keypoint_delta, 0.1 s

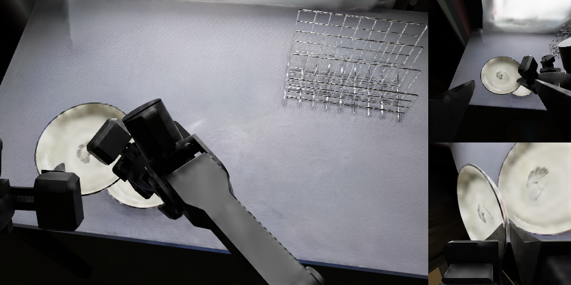R -153 666 294, -59 72 36, 63 69 -36, 4. L -235 484 213, 5 64 77, 100 -1 -6, 86. Camera 772, -1 89 46, 100 1 0

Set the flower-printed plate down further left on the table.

R496496501501501499495495502 L500500500500500500500500500
